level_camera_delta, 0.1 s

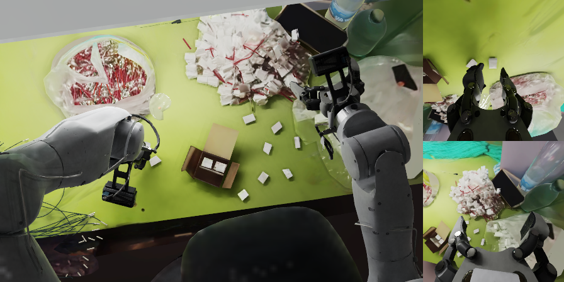R 221 1097 314, -26 60 76, 94 0 33, 121. L -182 1240 168, 0 100 0, -97 0 24, 32. Camera 1277, 0 99 16, 100 0 0

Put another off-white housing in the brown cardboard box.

L499506499500501500499
